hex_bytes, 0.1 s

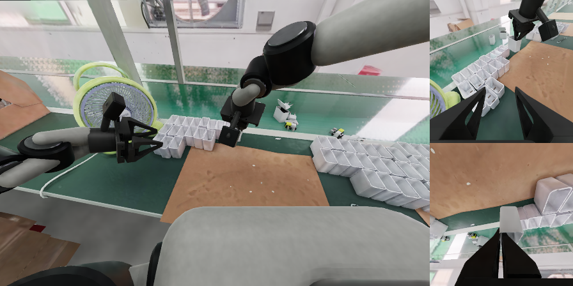R 83 273 336, 14 94 31, -89 -1 45, 2. L -165 258 274, 78 40 48, 50 7 -86, 55. Base. Camera 375, 0 71 70, 100 0 0

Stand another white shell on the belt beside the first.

7FB7D080384381A87AFFF8008008008008008005F7800800800
